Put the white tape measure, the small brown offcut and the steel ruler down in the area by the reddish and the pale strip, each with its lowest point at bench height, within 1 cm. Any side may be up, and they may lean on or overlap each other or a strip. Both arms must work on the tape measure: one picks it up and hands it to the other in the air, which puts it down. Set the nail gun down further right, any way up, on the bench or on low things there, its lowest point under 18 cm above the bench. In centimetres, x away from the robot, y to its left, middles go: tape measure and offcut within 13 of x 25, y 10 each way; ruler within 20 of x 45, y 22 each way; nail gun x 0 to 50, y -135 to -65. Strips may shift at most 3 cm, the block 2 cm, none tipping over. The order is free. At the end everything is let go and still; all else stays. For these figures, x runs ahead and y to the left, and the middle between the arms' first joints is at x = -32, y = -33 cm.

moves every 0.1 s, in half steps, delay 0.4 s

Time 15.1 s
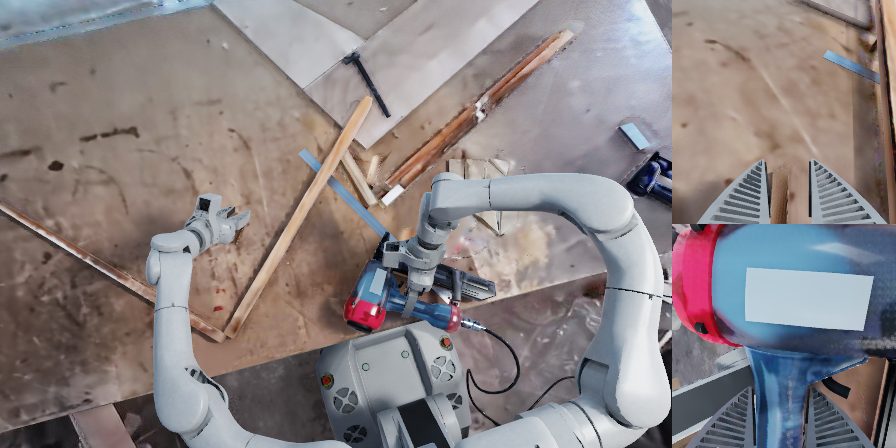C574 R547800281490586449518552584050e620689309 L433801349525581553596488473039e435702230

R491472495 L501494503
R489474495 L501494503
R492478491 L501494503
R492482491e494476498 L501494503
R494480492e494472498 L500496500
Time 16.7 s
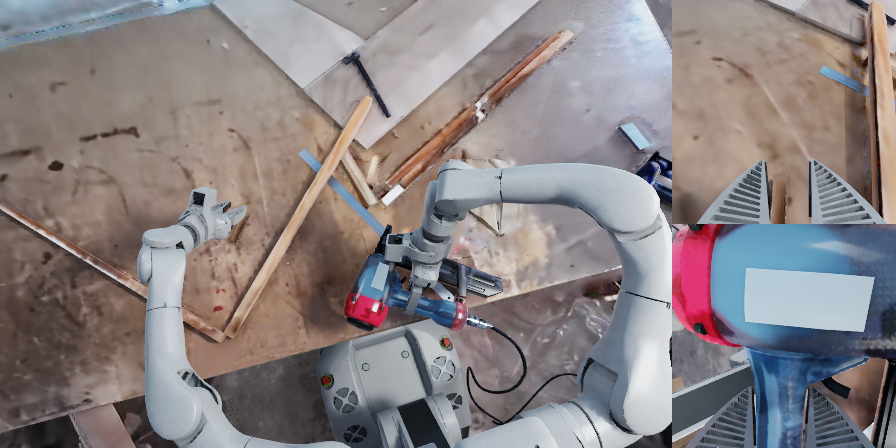C574 R547788281490585449518552584050e619677309 L433797349525581554596489473039e434699228

hold
hold
hold
R503500503
R509500505
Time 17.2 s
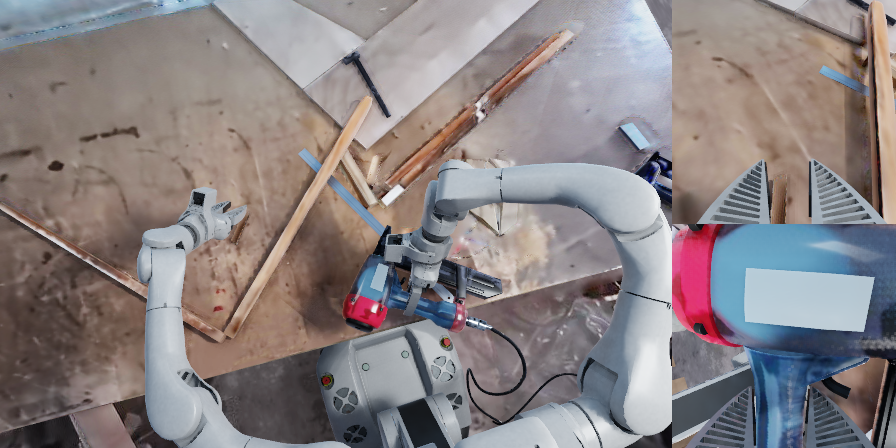C574 R546788281490585449518552583050e620676309 L433797349525581554596489473039e434699228

R521502513500498500490
R533502516500496500490
R546502520501496498490e523488494
R554502523501494498490e528486492
R559502533502492501490
R561500533501494503490
R545502522
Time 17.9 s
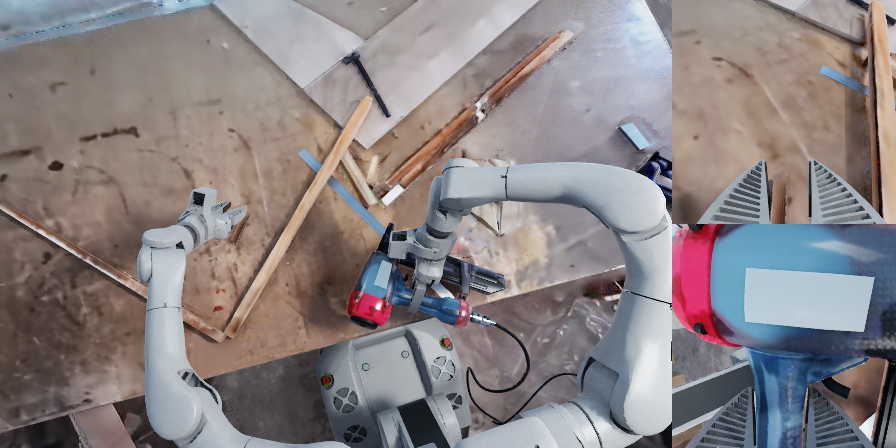C574 R552787283491585448516553583050e623676308 L433797349525581554596489473039e434699228

R544500522500496500490 L506500500499502502500
R557502526500492500490 L515500498499506504500
R551504526 L511500497499506504500
R547500525502496501490 L523500494497516510500
R554500527499492502490 L538500491497524516500
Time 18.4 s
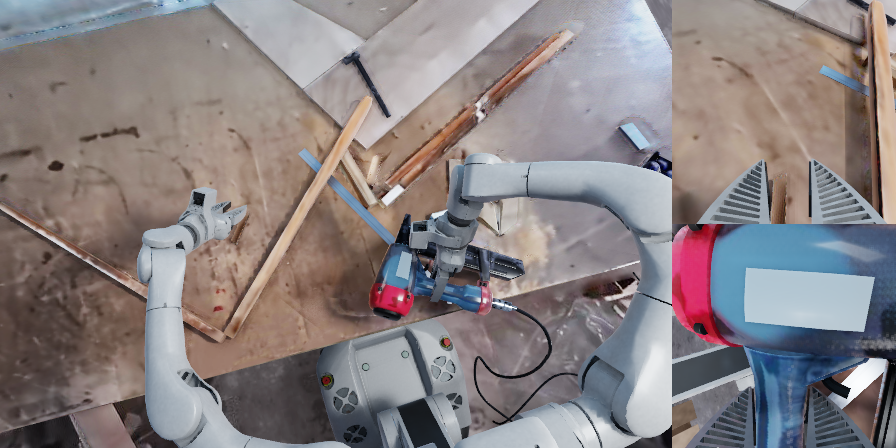C574 R564787290493585448511553584050e630674306 L433797349525581553595489472039e434698228

R551504526 L536494499498520512500
R546502527502496501490e528506490 L535494494498520512500
R558500530502494501490e533506487 L544496493497526516500
R552504527 L539496495498522512500
R547502523500496500490 L539494497498522514500
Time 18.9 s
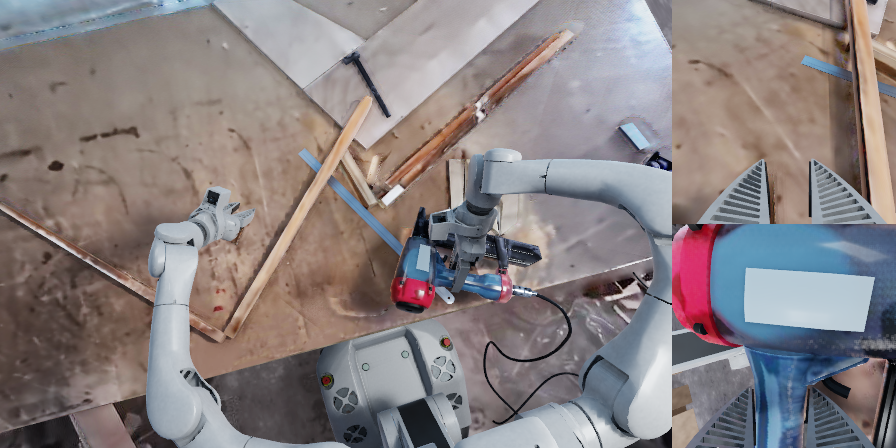C574 R577787296497586448507552585050e637673304 L440797347525584548592495460039e435697229

R558502530502492501490 L546498493497528518500
R551504530503494499490 L543494496498524512500
R547500529502496501490 L542492498498524512500
R560502531502494501490 L547496496497528516500
R554506529504494499490e514482490 L544492499498522512500
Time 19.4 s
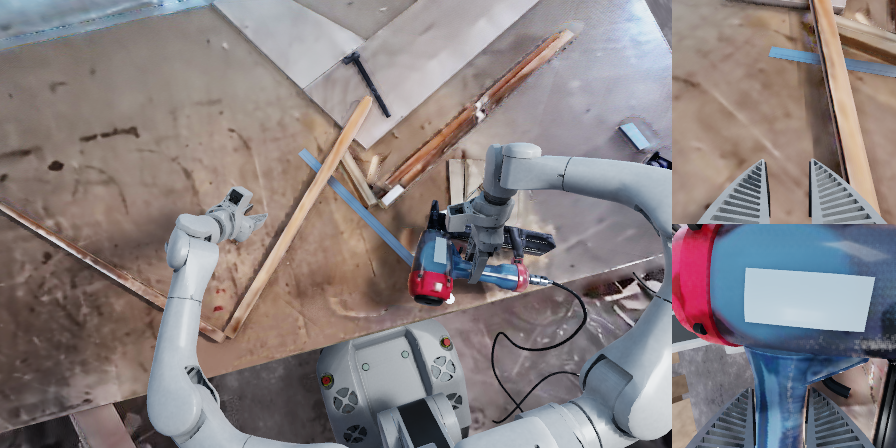C574 R591787303500586449502551586050e643673301 L451798344523589540580506441039e435695231

R547502529504494501490e510480488 L542492498498522512500
R556498536506492502490 L546496493497528518500
R552502535506494500490 L540494498498524514500e508502515
R552502529504494499490 L542492498500522513500e508502515
R560502529504492501490 L550504488497526516500
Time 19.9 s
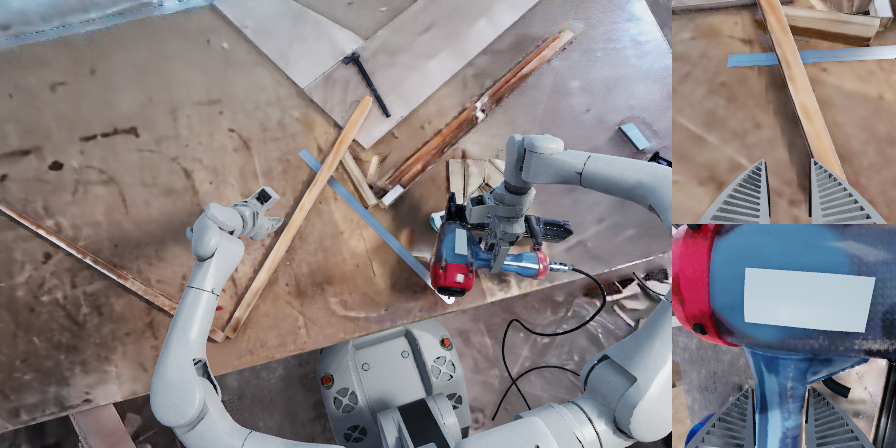C574 R602787308501586449498551586050e647672298 L459798342521592534568512427039e437694235

R556504528504494499490 L543500490496522511500
R552502529504496499490 L540490500498524512500
R561502531504494499490 L545496495497528518500
R558504528504494499490 L542494498498524512500
R554502527504494499490 L542490500500524513500
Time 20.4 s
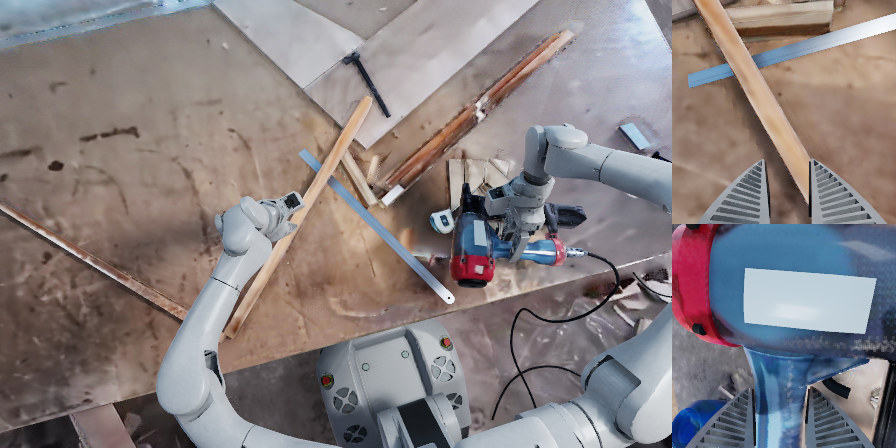C574 R615787316503588453493547588050e651671295 L471798340515595527547517414039e439693240

R562502530504492499490e514500490 L545496495499528516500
R558504528505494497490 L545494497498524512500
R554504529504494499490 L547492498498526514500
R564508530504492499490 L552494493498532520500
R572518533505492497490 L567492493497536522500e543460551
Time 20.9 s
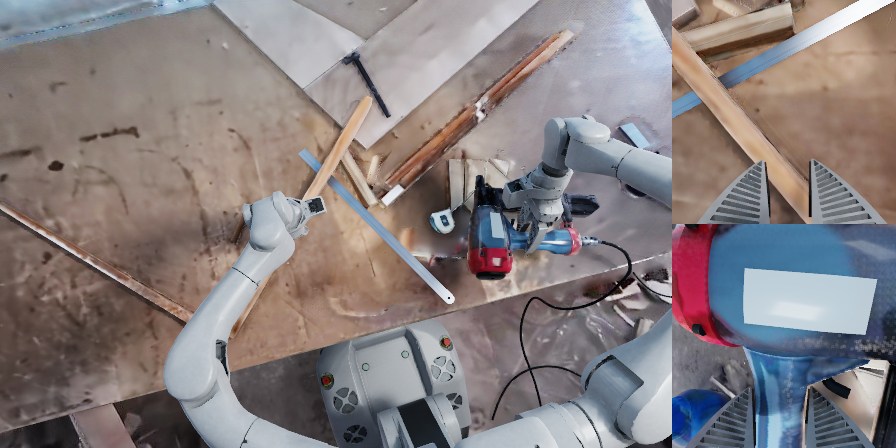C574 R627787322505589456489545589050e654672293 L480798338509597523527519406039e443690246

R559524525503494499490 L566492495498536520500e551452553
R546532514503496499490 L566482504498538520500
R543540509 L566484502498538520500
R529550507501496498490 L563490499498536520500
R521558506 L562494494497536522500
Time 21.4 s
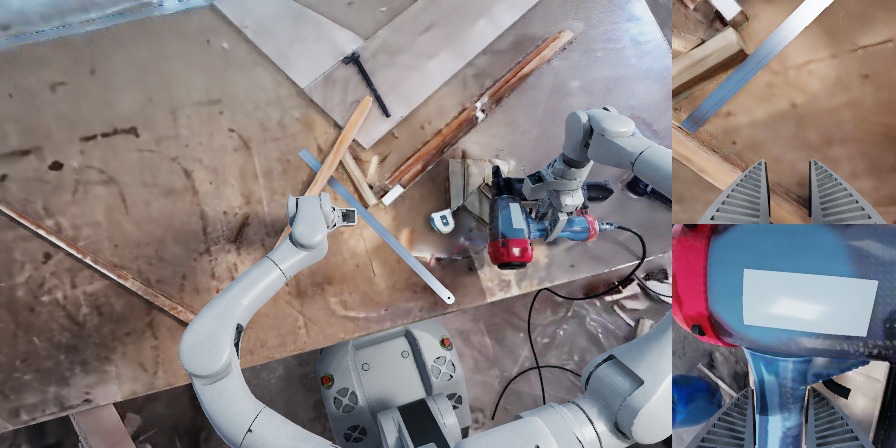C574 R640790330506591459484541590050e656674293 L494799334498598517496517402039e452685256

R511560504 L565494493497538522500e583450544
R510558501e498540506 L564492495497538522500e590444540
R508552500e499536504 L563484505500538521500
R513550498 L565490499498536520500
R515540498 L564508503499534518500e593476524
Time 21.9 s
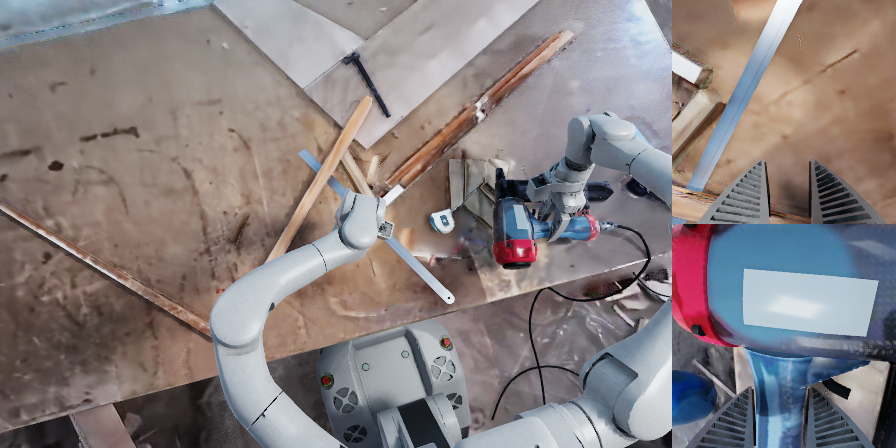C574 R643801331507591460482541590050e655681294 L509799331485598516463509408039e468677267

R506530502 L566520510500532515500e594482521
R505520504 L548510513500522506500
R507514504 L544520514501518503500
R506512506 L547536519501518503500e556510509
R505510506 L546538514499518502500e558510508
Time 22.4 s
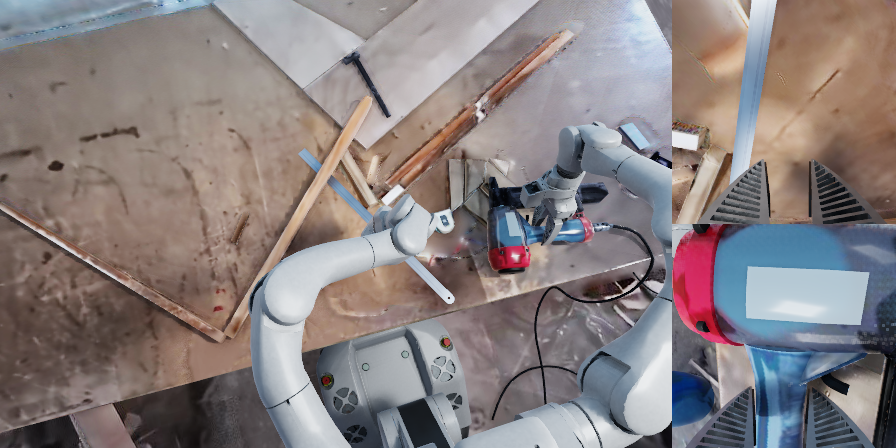C574 R644810331507591459483542589049e654687295 L524800332477595520438501421039e488672273

R505508504 L538524512499514502500
R505506504 L527518513502510501500
R505506504503498499521 L515512507500506500500
R505504504503498499521 L503504503e513498500
R507504504503498499520
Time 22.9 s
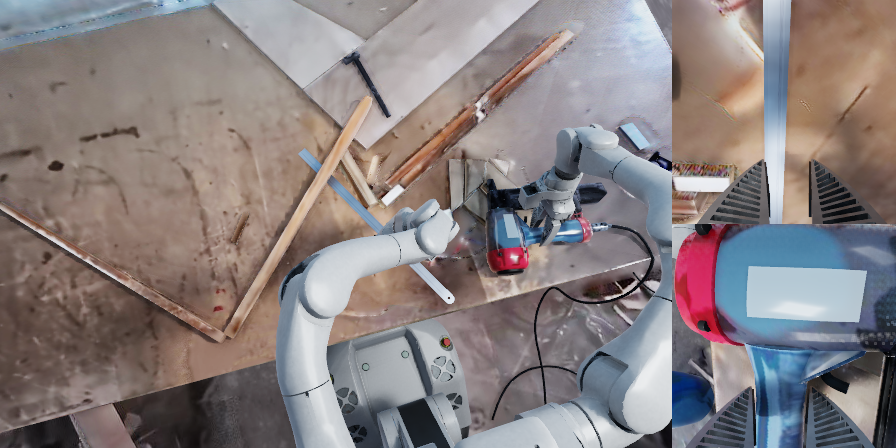C574 R644811331507591459483542589049e654688296 L534806335479595523429501429039e498673275

R508506502 L499498504
R506506500 L496498505
R505504497 L496498505
R505502497 L497498503
R503490503502500501500
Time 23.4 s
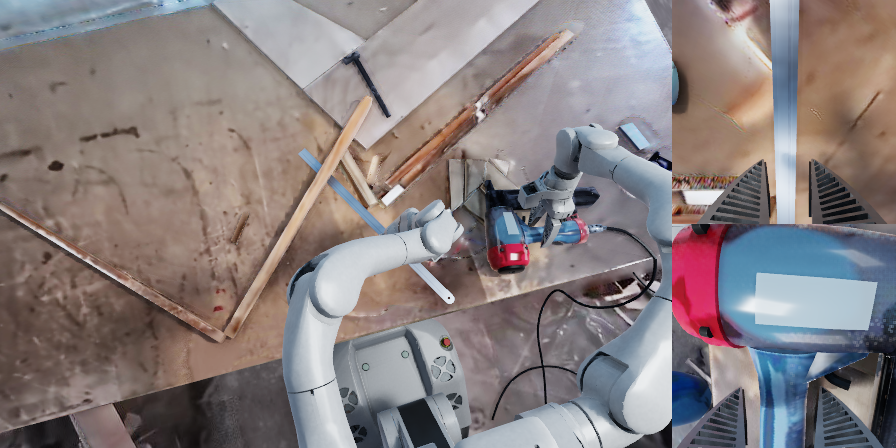C574 R644811332507591460482540590068e654687296 L536808335480595523427501431039e501674275

R501480509504500501500
R497454518510500501500
R495438522514500502500
R490442524513502504500 Le513488498
R491450522511502504500 Le516486496
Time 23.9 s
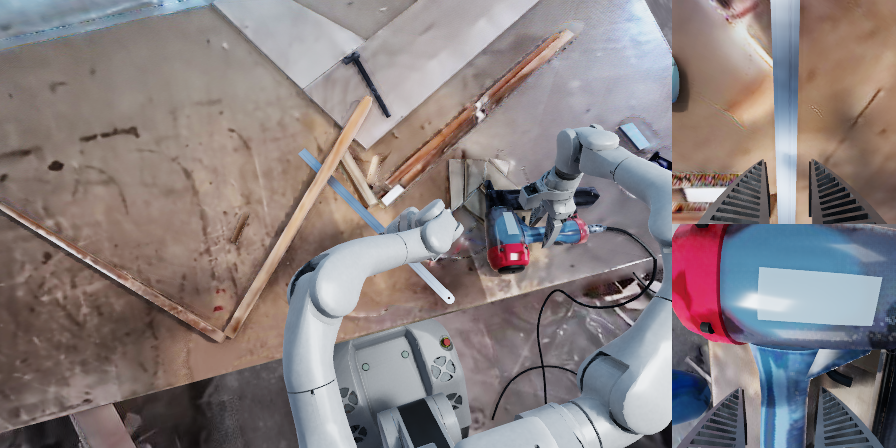C574 R645809332508592462482539590068e656685294 L536808335479595523427501431039e502673275

R495456515510500503500 L503496505
R496462513510500503500e525490474
R496468513508500502500e522496477
R491474508506502502500
R494478506
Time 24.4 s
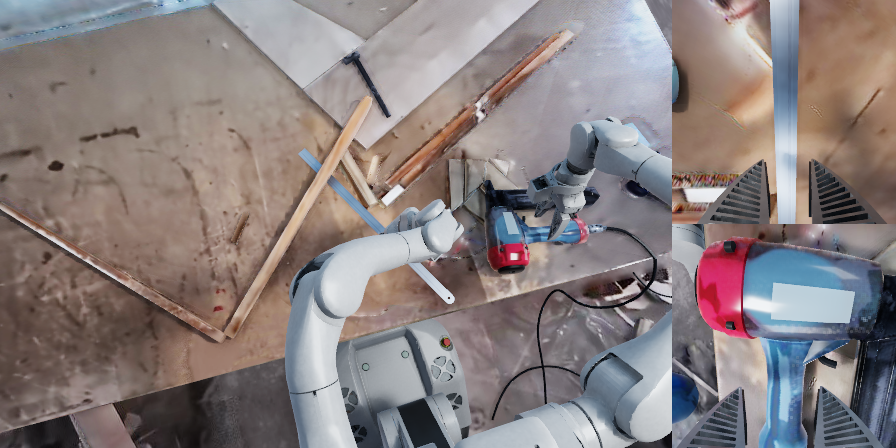C574 R644797336507595470481530593068e660678289 L536808336479595523427501431039e503672275

R497486503
R502488501502500501500
R502488501 Le511492497
R499486502504500501500 Le511492497
R499486502e510502486 L501496503
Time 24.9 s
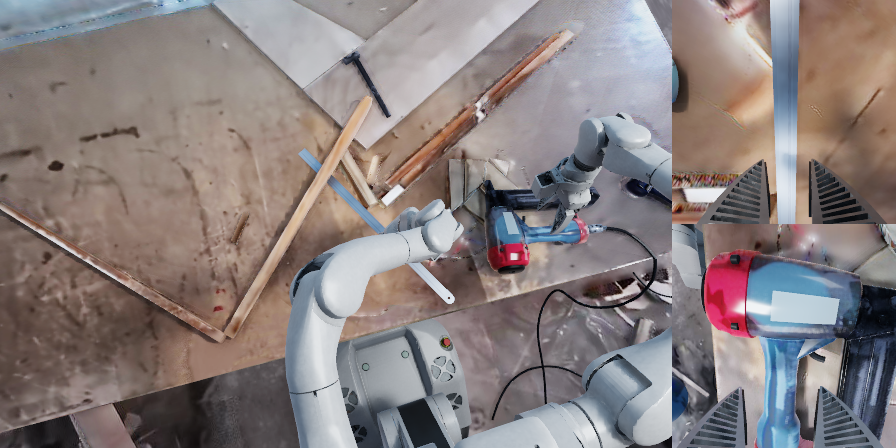C574 R643792337506596474481527595068e663676286 L536808335479595523427501431039e504672275

R497486503
R495490503501502503500
R497494501
R497496501
hold
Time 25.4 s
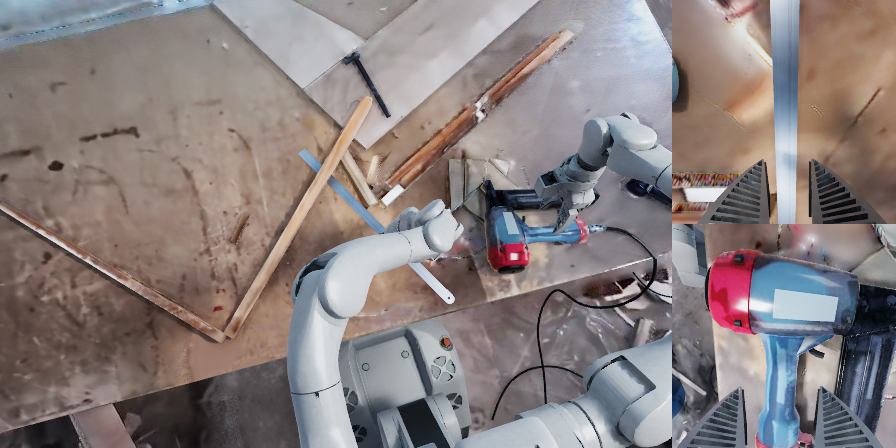C574 R644790338506597476481525595068e665676284 L536808336479595523427501431039e505671275

hold
hold
L501508498
L501516498
L501532498
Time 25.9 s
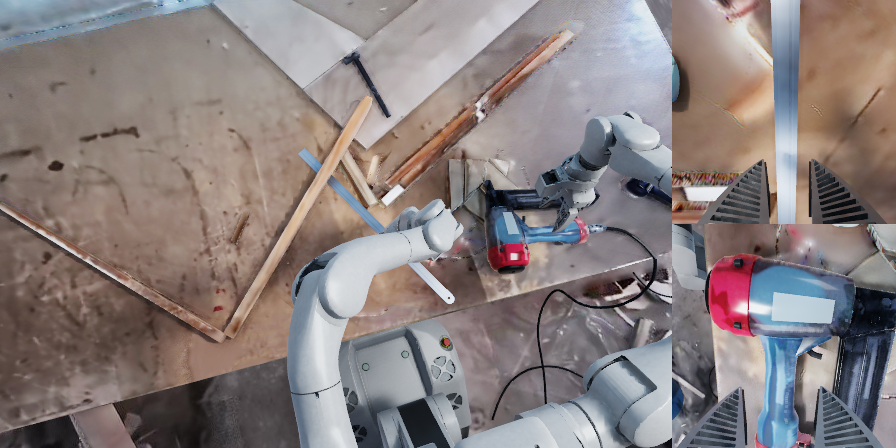C574 R643789338505597476482524595068e665676284 L536808336479595523427501431039e505672275

L499540502
L501534503
L502528501
L502526501
L500524500
L502520501
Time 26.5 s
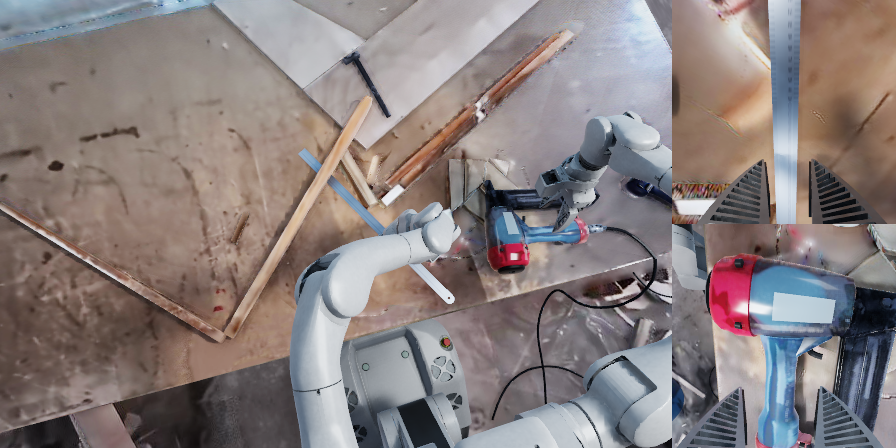C574 R643789338505597476482524595068e665676284 L536815336479595523428501431039e506676276

L502516501
L500510500
L500510500501502503500e493516502
L499512502e493520502
L501516496
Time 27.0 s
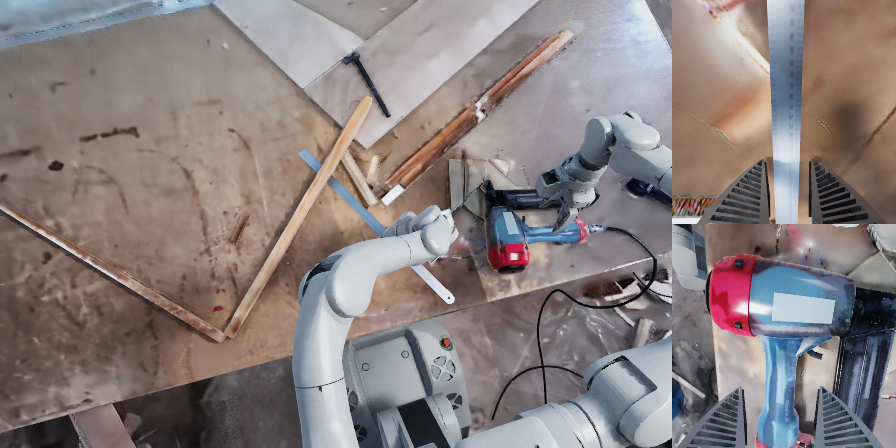C574 R643789338505597476482524595068e665676284 L536819335479595523428501431039e507679276

L498508499
L499504502
L499506502
L499506502
L499504502
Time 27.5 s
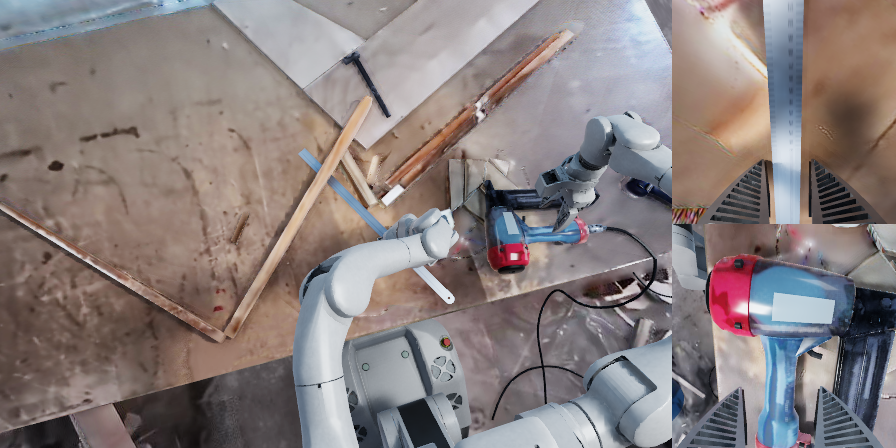C574 R643789338505597476482524595068e665676284 L536821335478595523427500432039e507682276

L499504502
L499504502
L499504502
L499504502
L499504502
L499504502
L499504502
L499504502
L499504502
L499504502
L499504502
L499504502501500498495
L499504502501500498495
L497504501500498500489
L498500499500498500489
L499500497500500500489
L499500497500500500489
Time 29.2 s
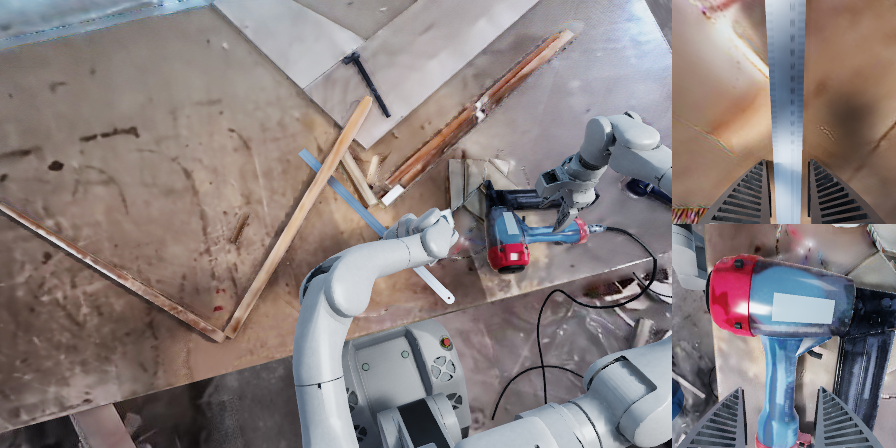C574 R643789338505597476482524595068e665676284 L536821335479595524427501432032e507682276

L500500500500500500495
L500500500500500500495
L500500500500500500495
L500500500500500500505
hold
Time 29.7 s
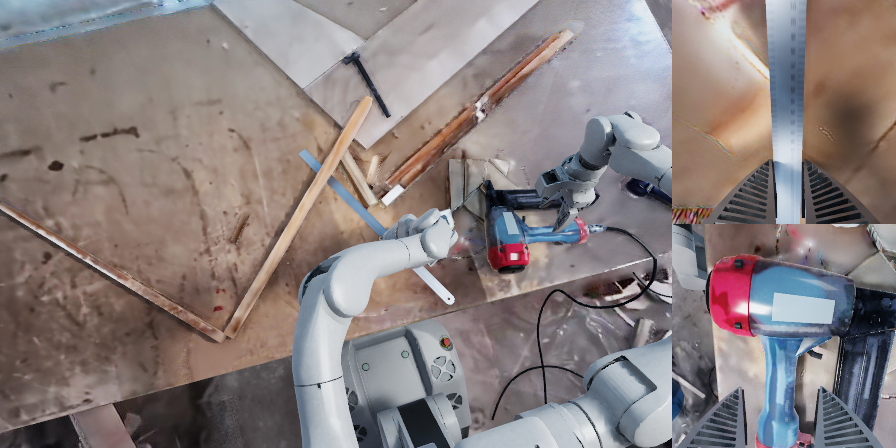C574 R643789338505597476482524595068e665676284 L536821335479595524427501432025e506682276

hold
L500496500
L503492499
L518488483
L533486468
L546490453
L551494449
L549496448
L549498448500498500500
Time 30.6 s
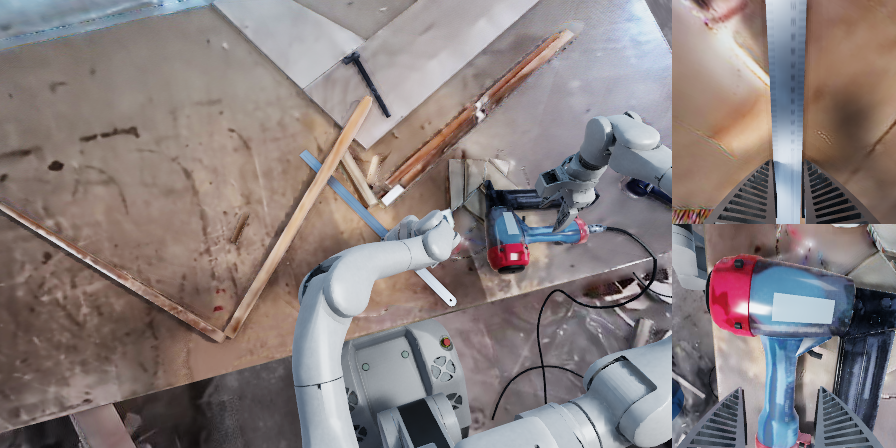C574 R643789338505597476482524595068e665676284 L540820331479595523427501432025e508681276

L553500445
L553502443e526518498
L553498443e526518498
L553496443
L546494451
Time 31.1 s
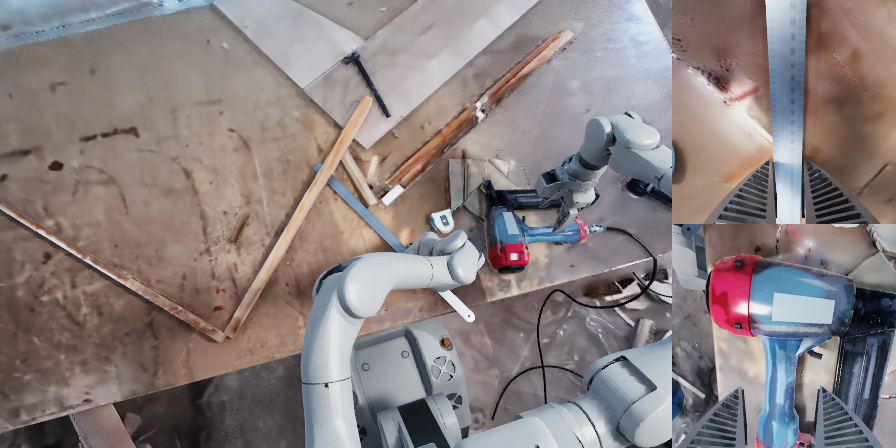C574 R643789338505597476482524595068e665676284 L551818320479595524428501431025e513681275

L534470464
L523444472
L512450487
L501448498
L496436501
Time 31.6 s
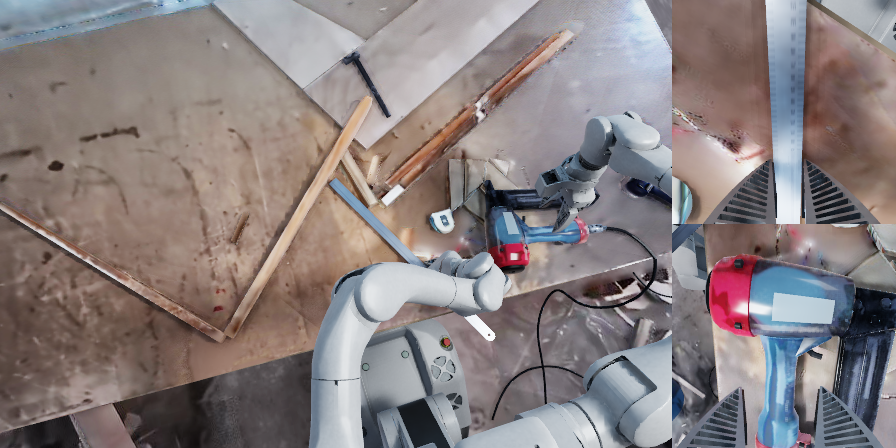C574 R643789338505597476482524595068e665676284 L563816308479595523428501431025e519681274

L492432506
L467444511502502501500
L446454513e457438491
L457472510e474450490
L450484518502504501500
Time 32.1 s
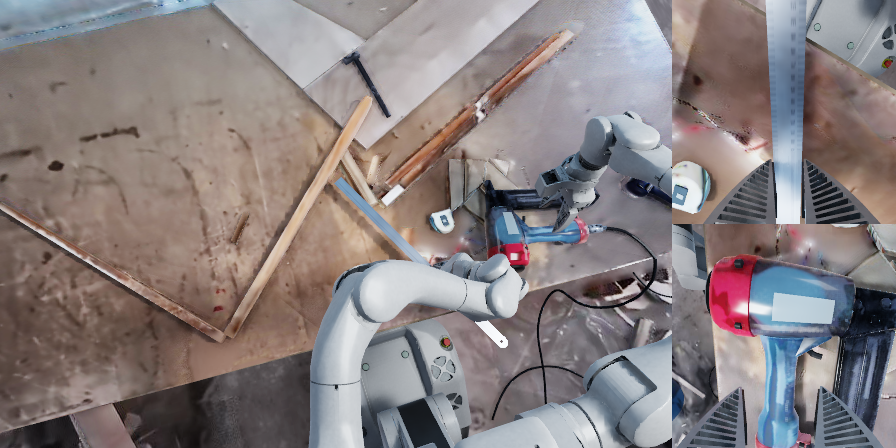C574 R643789338505597476482524595068e665676284 L564801306479595523427501431025e517672273

L436496516500506500500
L426498517500506500500
L429498520502506501500
L428498517502506501500e449472489
L428498517
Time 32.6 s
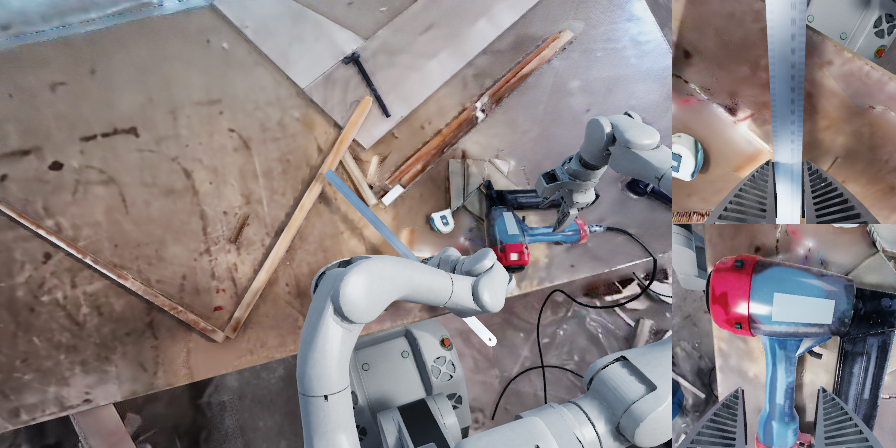C574 R643789338505597476482524595068e665676284 L551796308479595523425500434025e508662272

L428496517500504500500
L428498517501506498500
L430498518501506498500
R493500502502498501500 L430496518500506500500
R485500502 L430496518
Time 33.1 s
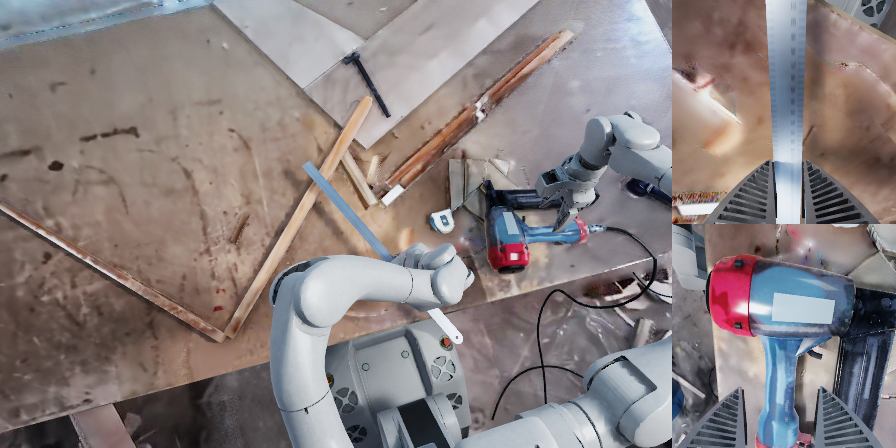C574 R643789338505597476482524595068e665676284 L531797312480595525422500438025e493656269

R480500504504498501500 L430496516503504499500
R462500509506498502507 L430496518503506499500
R446500511508498502508 L430496518500506500500
R441500509509496505505 L430496518500506500500e448496473
R436500510509496505507 L429496520503506499500e446498473
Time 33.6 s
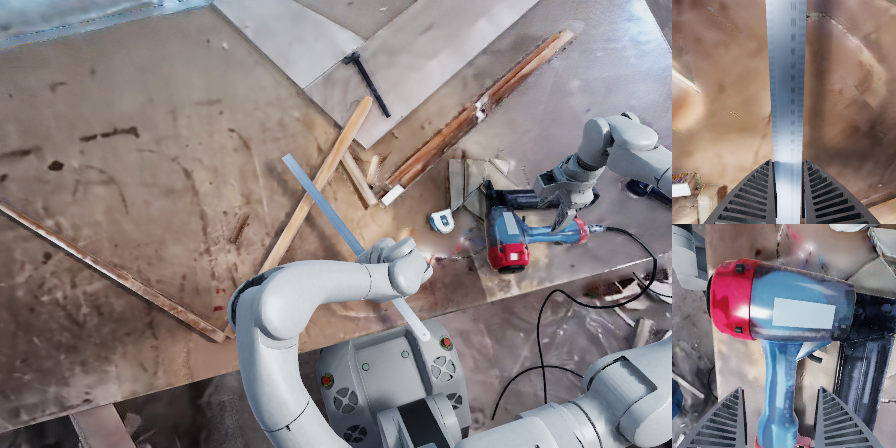C574 R641789338505597477480523595068e665675284 L515797315481595526419500441025e482653265

R429498512509496505507 L426498517
R432500510510496503500 L427496519501504498500
R433504507508496502507 L426496521502506501500
R431504506507496504507 L426496521
R433504507507496504500 L429496520502504501500
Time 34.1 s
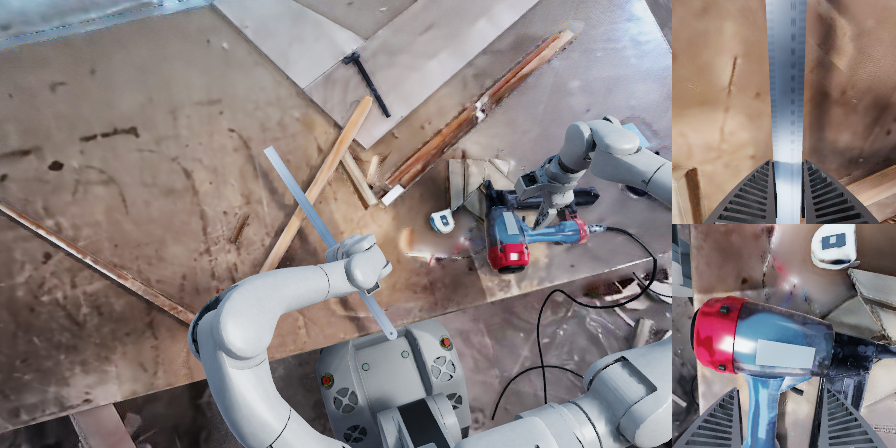C574 R626788341501599485477515596080e663673285 L497798317483595526416500446025e470652259

R433504507510496503507 L427496519501506498500e462504474
R433506507510496503507 L427496519501506498500e463508472
R434506505507496504500 L425498519502504501500
R436512503506496502500 L425500519502504501500
R437518501504496501500 L425498519500504500500
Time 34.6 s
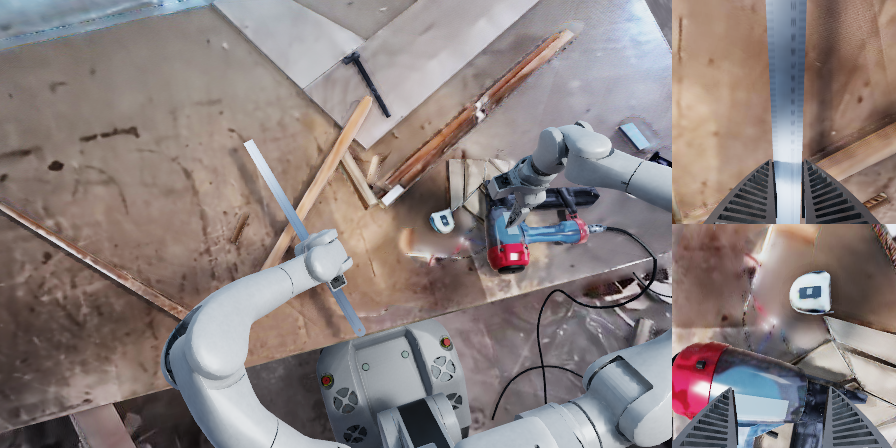C574 R608788344498600493474506596088e659672290 L479798321485595527413500451025e462651253

R438522498504496501500e471520527 L426496517500504500500
R443526495e468524528 L426498517502506501500
R450536491 L424498516e476516484
R450536491 L424498516500504500500e475518486
R465526498 L426502515501504498500
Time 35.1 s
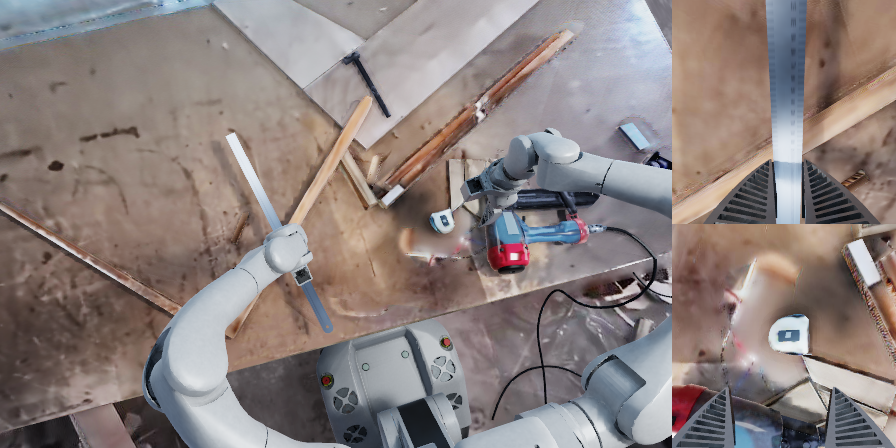C574 R590789346495600499471499596092e652672295 L461799325486595528411500455025e456653249

R480518498 L425504512500504500500
R484514499 L424504510500504500500
R489510501 L425504512500506500500
R497506501 L423506512499506502500
R501502503 L424506510
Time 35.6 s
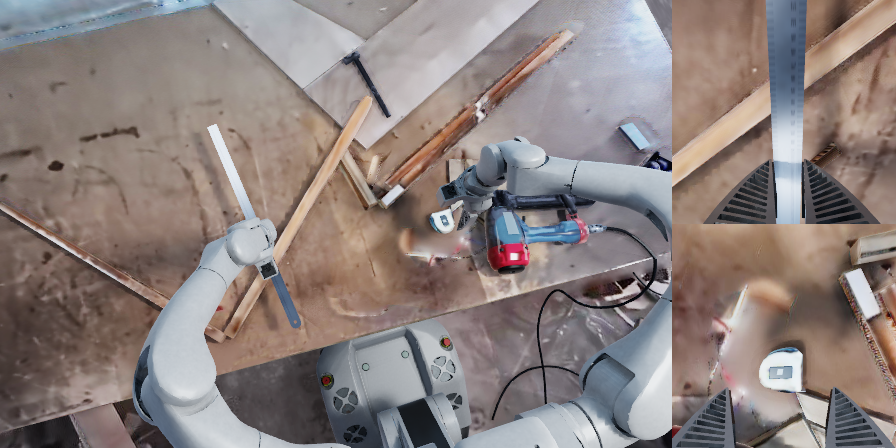C574 R580795344495600499470500595092e645675300 L443798329487595529409501459025e452656246

L426506509498504499500e495532511
L424506510498506499500e496536513
L425510506
L429522505497502501500
L434532511499504502500
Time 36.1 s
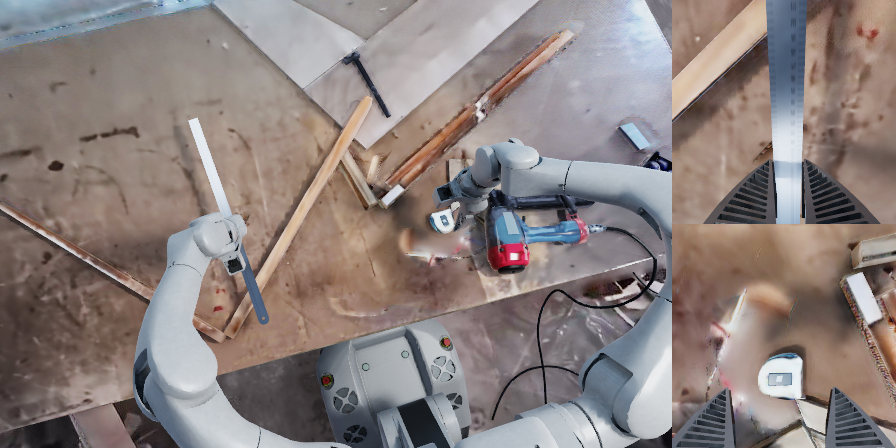C574 R579796344495600499470500595092e643676301 L425798333489595530407501464025e451661249

L445534508
L453546504
L457558504
L462560501
L475560501
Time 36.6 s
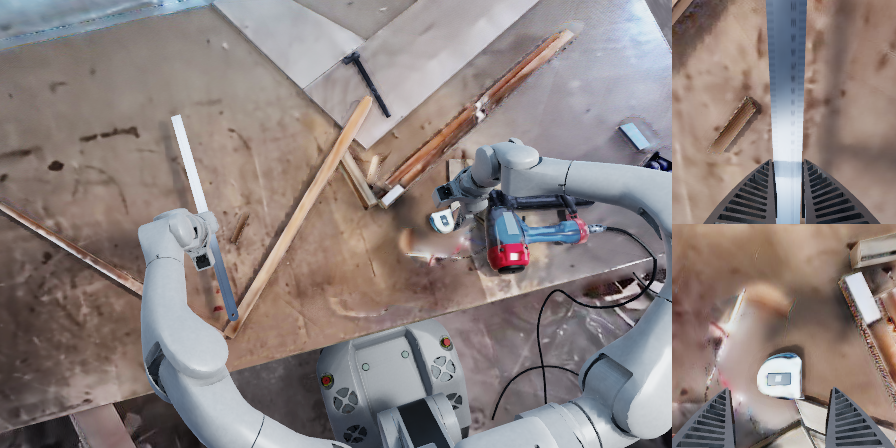C574 R579796344495600499470500595092e643676301 L408803336490595530406500467025e453672255

L481562500
L490548499
L499532496
L503516497498502499519
L502506501500502500519
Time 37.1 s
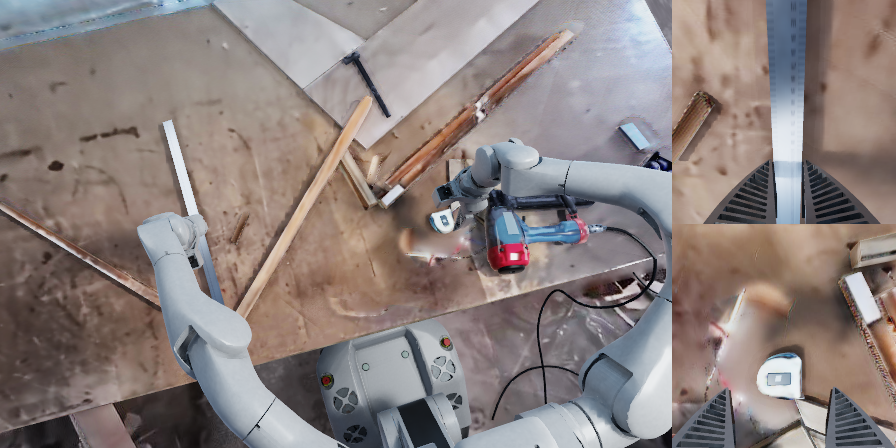C574 R579796344495600499470500595092e643676301 L399816337489595531406500466025e459690262

L498504499500500500513e498502499
L500500500
L497502495
L497502495
hold
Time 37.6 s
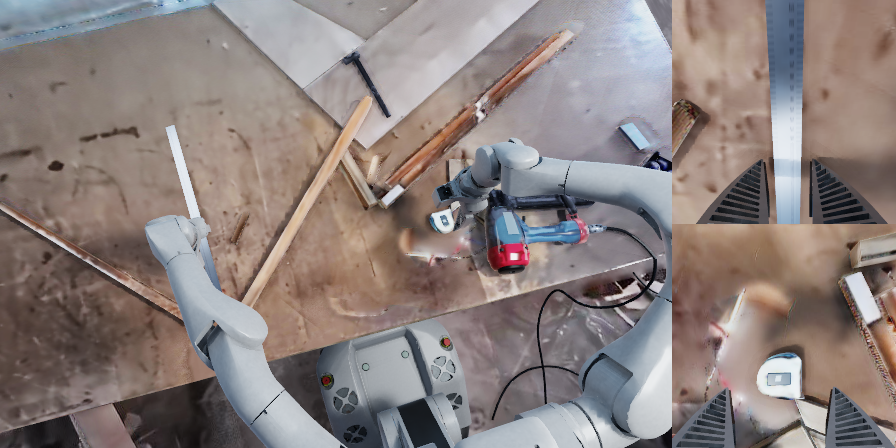C574 R579796344495600499470500595092e643676301 L400819338490595530405501468042e463698265

L499484502
L501470503
L499454504
L498452508
L498456508
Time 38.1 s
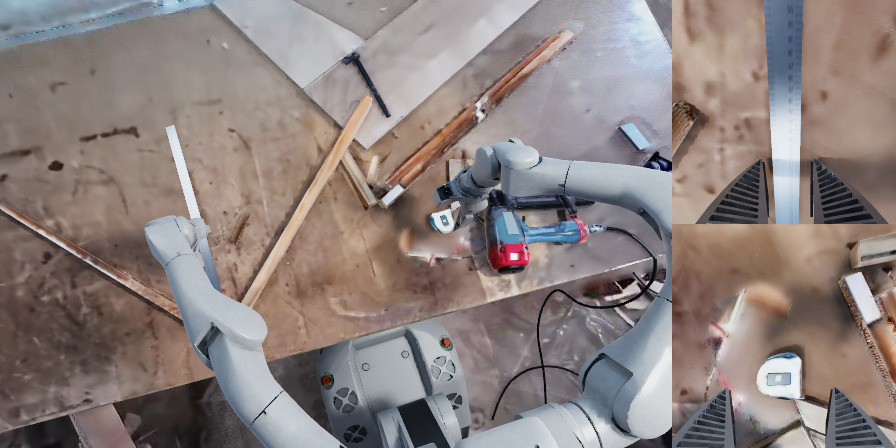C574 R579796344495600499470500595092e643676301 L399819336490595529406500467042e461695264

L497466501
L498472499
L498480499
L498484499
L498486499
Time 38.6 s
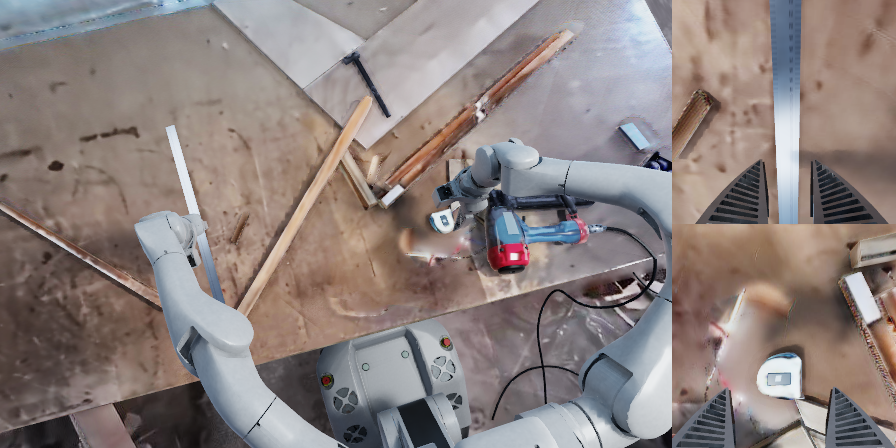C574 R579796344495600499470500595092e643676301 L399809337490595530406501467042e458686262

L498486499
L497486497
L497486497
L497488497
L496492499
